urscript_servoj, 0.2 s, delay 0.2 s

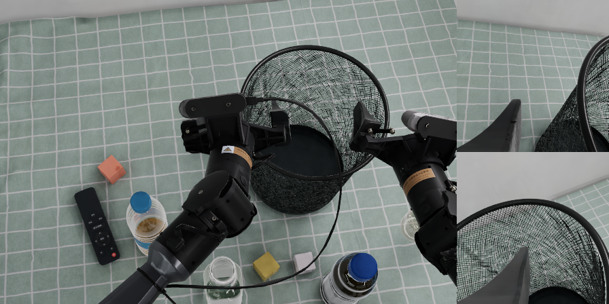R joints 16 65 -52 -50 20 77, 374 -237 296, 92 -1 -39, -14 -94 -32, 100. L joints -51 102 -98 44 46 -68, 413 -16 289, 82 -21 -54, -12 -97 20, 100. Camera 16 52 1055, 40 -5 -91, -13 -99 0
servoj([0.2714, 1.1390, -0.9071, -0.8653, 0.3421, 1.3426]) # right
rq_move(0) # right
servoj([-0.8856, 1.7819, -1.7060, 0.7627, 0.8002, -1.1913]) # left
rq_move(0) # left

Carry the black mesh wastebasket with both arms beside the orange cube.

servoj([0.2713, 1.1436, -0.9144, -0.8757, 0.3383, 1.3448]) # right
servoj([-0.8919, 1.7846, -1.7132, 0.7707, 0.8048, -1.2001]) # left
